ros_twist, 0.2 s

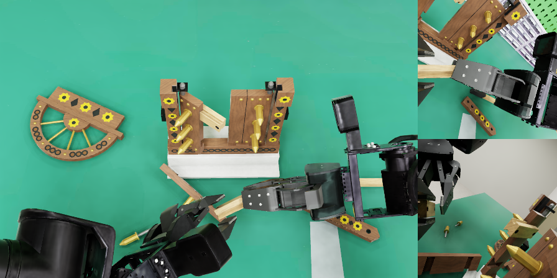R 439 -6 147, -1 97 -25, 60 -19 -78, 21. L 422 40 131, 67 -60 -44, -74 -48 -47, 32. Camera 140 55 832, 50 0 -86, 1 -100 0

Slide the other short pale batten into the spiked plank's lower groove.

right_twist: {linear: {x: 0.000, y: 0.000, z: 0.000}, angular: {x: 0.00, y: -0.02, z: -0.01}}
right_gripper: {position: 0.000}
left_twist: {linear: {x: -0.032, y: 0.027, z: 0.022}, angular: {x: 0.00, y: 0.00, z: 0.00}}
left_gripper: {position: 0.032}
